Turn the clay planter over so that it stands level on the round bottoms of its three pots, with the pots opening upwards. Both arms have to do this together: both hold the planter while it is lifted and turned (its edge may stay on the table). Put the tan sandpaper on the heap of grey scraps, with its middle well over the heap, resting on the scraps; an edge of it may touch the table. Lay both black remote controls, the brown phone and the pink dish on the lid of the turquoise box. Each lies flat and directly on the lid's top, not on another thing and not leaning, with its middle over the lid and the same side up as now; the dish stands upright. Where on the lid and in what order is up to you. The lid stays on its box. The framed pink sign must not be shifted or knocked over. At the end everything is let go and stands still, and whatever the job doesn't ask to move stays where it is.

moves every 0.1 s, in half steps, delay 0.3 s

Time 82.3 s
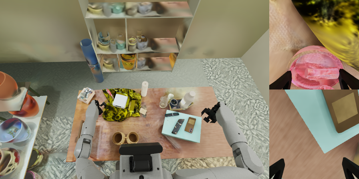C559 R664813355491598485434505575088e661732259 L403861390496600499563502423070e407788283

L502478498
L500454500500502504490
L502430508502504506490
L495412518509510514490
L495402528515516523490
L503412526515520525490e478488497
L511426523513520525490e488494497
L507456514509512514490
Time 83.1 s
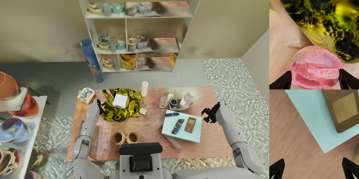C559 R664813355491598485434505575088e661732259 L407848390488599502557508418070e404787281

L508482504502504502490
L498496500
L496496502
L496496504
L496494504
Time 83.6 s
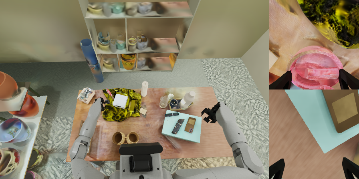C559 R664813355491598485434505575088e661732259 L409839392478597509548518414070e401786281

L498494502
L498496502
L498496502
L500496502
hold
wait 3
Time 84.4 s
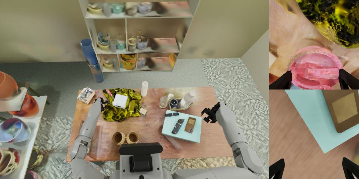C559 R664813355491598485434505575088e661732259 L409839392478597509548518414070e401786281

L506502500500502500490e502502500
L526504507500506498490e508502506
L557506513500514496490e517502513
L589506520498520492490e527502523
L619506525498528490490e539504532
L647502529499532488490e548504538
L667496529501536488490e554500542
L683492526501542486490e560498549
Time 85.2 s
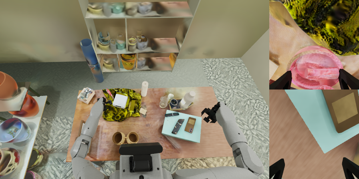C559 R664813355491598485434505575088e661732259 L422840394483598509538515409070e405786285

L699486521501546486490e566494551
L710478513503548486490e570490555
L720472506503552486490e576484557
L724466494503556488490e580480558
L723460484503556488490e582474558
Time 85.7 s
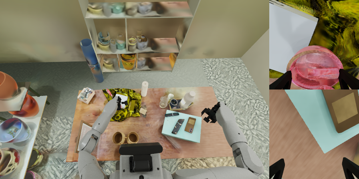C559 R664813355491598485434505575088e661732259 L472839397499599511498511401070e421784297

L719458472505556488490e582470556
L712456459504556490490e584466554
L698456449504556492490e582462550
L687458440504556494490e582460548
L671462434504554496490e580458544
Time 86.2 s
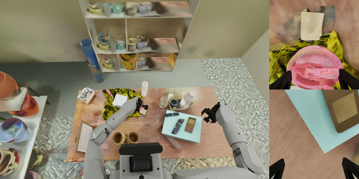C559 R664813355491598485434505575088e661732259 L525832388513599508451514414070e439778309

L653466429504552498490e576456537
L635472426502548498490e571456533
L617476429502544500490e565458529
L599482434504540500490e561460525
L583486440504536500490e553462520
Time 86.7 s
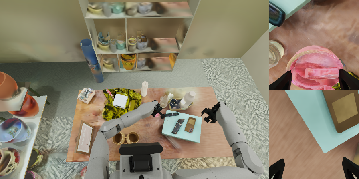C559 R664813355491598485434505575088e661732259 L563827369517599502418515445070e456769318

L567488445502532502490e547466516
L552492452502528504490e542470512
L540496464502520502490e534476510
L531496473502514500490e524482507
L521498485500508500490e516490503
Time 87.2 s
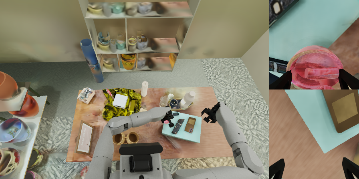C559 R664813355491598485434505575088e661732259 L579826354514599499405513472070e467761323

L510498494e508494500
L504500500
hold
hold
hold
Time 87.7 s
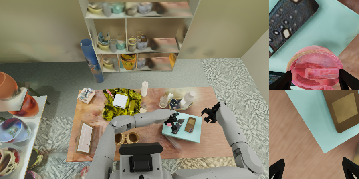C559 R664813355491598485434505575088e661732259 L582825351514599498404513477070e473759323

L506526498504504508490
L510550494505506516490
L510550492505506512490
L517532487e527536471
L510522490e513540471
L500526492
L497526488
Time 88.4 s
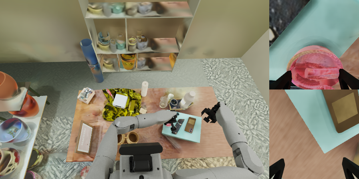C559 R664813355491598485434505575088e661732259 L585832352508600502402508481070e477760321

L498512500
L498508502500498502522e505514488
L496506502500498502522e502514490
L496508498498500502517
L498506494
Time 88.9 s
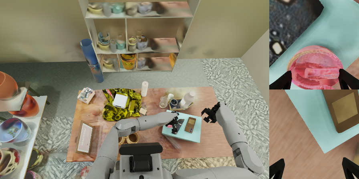C559 R664813355491598485434505575088e661732259 L585835351507600502402508480080e479764318

L498504498
hold
hold
L500486498
L500472498
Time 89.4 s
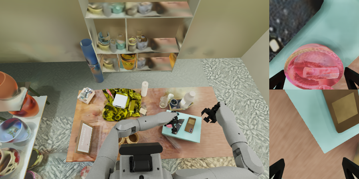C559 R664813355491598485434505575088e661732259 L585836351507600501402507480090e479765318

L502448500
L502430502
L502414508
L500412508
L500412504
L500412504
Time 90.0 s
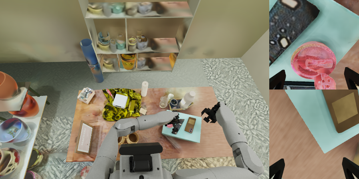C559 R664813355491598485434505575088e661732259 L584822350506600500402506481090e477761321

L502446504e491462524
L502480504e493474516
L498500506
L498504502
hold
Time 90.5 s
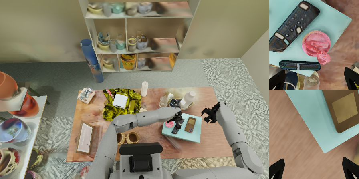C559 R664813355491598485434505575088e661732259 L585807350506600500402506481090e476755325

hold
hold
hold
hold
hold
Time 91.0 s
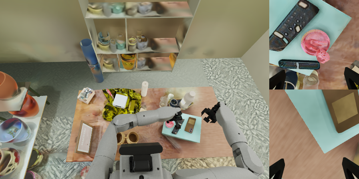C559 R664813355491598485434505575088e661732259 L585808350506600500402506481090e476754325

hold
hold
hold
hold
hold
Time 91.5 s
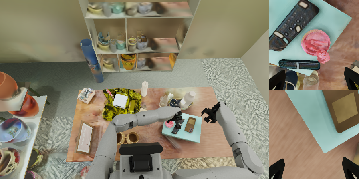C559 R664813355491598485434505575088e661732259 L585808350506600500402506481090e476754325

hold
hold
hold
hold
hold
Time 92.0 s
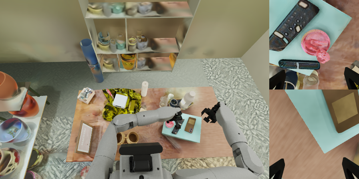C559 R664813355491598485434505575088e661732259 L585808350506600500402506481090e476754325

done
